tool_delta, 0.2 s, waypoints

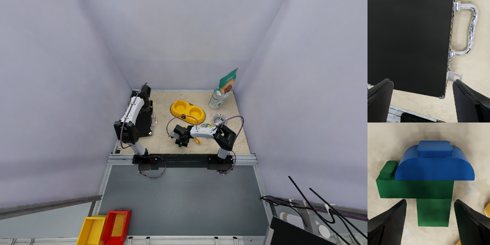R 13 936 314, -26 96 5, 24 1 97, 56. L -315 773 514, -29 91 29, 96 26 13, 67. Camera 959, 0 88 48, 100 0 0

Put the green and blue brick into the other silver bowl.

R495501501500498501499 L500500500500500500499
